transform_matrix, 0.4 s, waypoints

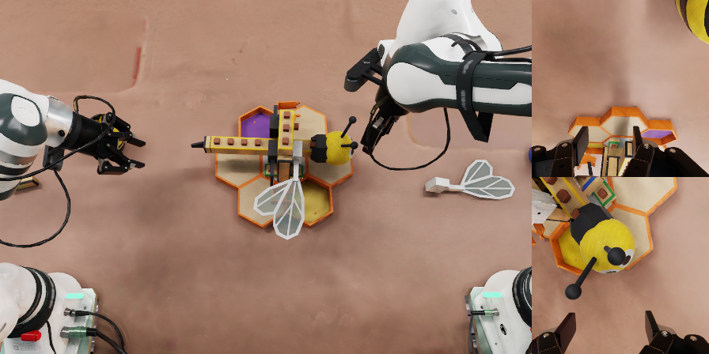R 315 -209 196, -25 10 -96, 74 -62 -26, 76. L 309 317 151, 3 -62 -78, 100 6 -1, 51. Camera -89 19 1042, 36 1 -93, 0 -100 -2
right matrix: 0.622 0.741 -0.252 0.315 0.779 -0.619 0.103 -0.209 -0.080 -0.260 -0.962 0.196; gripper: 0.076
left matrix: -0.053 0.998 0.029 0.309 0.783 0.060 -0.619 0.317 -0.620 -0.010 -0.785 0.151; gripper: 0.051

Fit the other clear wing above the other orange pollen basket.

right matrix: 0.847 0.323 -0.422 0.310 0.417 -0.896 0.152 -0.325 -0.329 -0.305 -0.894 0.161
left matrix: -0.122 0.990 0.072 0.290 0.807 0.141 -0.574 0.484 -0.578 -0.012 -0.816 0.125; gripper: 0.052
